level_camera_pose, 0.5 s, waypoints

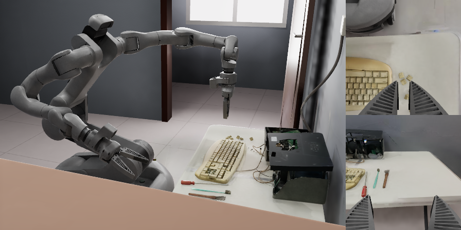R -132 699 1305, 85 43 -30, -34 0 -94, 119. L 287 693 1892, 0 100 0, 33 0 94, 21. Base. Camera 831, 0 34 94, 100 0 0
R467675576585543470466500406119 L572673723500600500533500594021 B500500500

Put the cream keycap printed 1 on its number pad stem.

L572673723500600500533500594020 B523490500
